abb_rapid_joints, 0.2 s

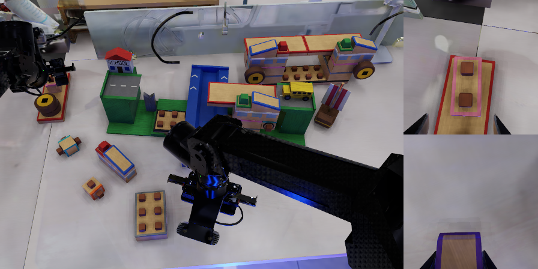R joints 46 115 89 -62 2 -115, 272 -32 47, 0 -1 -100, 32 95 -1, 31. L joints 4 130 109 -28 -6 -6, 594 366 80, 61 15 -77, 23 -97 -1, 53. Camera -2 0 710, 56 -2 -83, -2 -100 1
T_ROB_R: MoveAbsJ [45.5,115.0,88.6,-62.1,1.8,-115.1], vmax, fine, tool0;
T_ROB_R: g_MoveTo 30.6;
T_ROB_L: MoveAbsJ [4.0,129.6,109.3,-28.2,-5.8,-6.2], vmax, fine, tool0;
T_ROB_L: g_MoveTo 53.0;

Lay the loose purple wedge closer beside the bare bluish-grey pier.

T_ROB_R: MoveAbsJ [46.1,113.5,84.9,-59.6,1.5,-131.6], vmax, fine, tool0;
T_ROB_R: g_MoveTo 0.0;
T_ROB_L: MoveAbsJ [4.0,129.6,108.9,-26.9,-5.6,-5.9], vmax, fine, tool0;
T_ROB_L: g_MoveTo 54.4;
